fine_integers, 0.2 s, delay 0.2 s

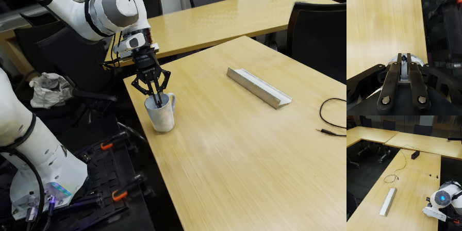R 361 52 146, -6 -42 -91, -99 16 0, 10. Camera 255 -492 556, 19 72 -66, 90 -40 -18
36082,5171,14612,18067,-21190,4032,1035

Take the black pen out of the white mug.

36050,5960,24658,18093,-21154,3940,1
